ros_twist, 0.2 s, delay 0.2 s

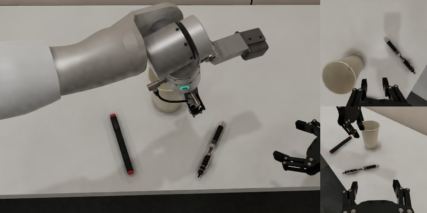R 427 -222 132, 52 74 -42, 82 -57 1, 72. L 502 -33 134, 27 -9 -96, -84 -50 -19, 32. Camera 61 -15 854, 51 4 -86, 7 -100 -1

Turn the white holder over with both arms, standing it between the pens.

right_twist: {linear: {x: 0.000, y: 0.000, z: 0.000}, angular: {x: 0.00, y: 0.00, z: 0.00}}
right_gripper: {position: 0.072}
left_twist: {linear: {x: 0.021, y: 0.029, z: 0.007}, angular: {x: 0.19, y: 0.08, z: -0.20}}
left_gripper: {position: 0.033}
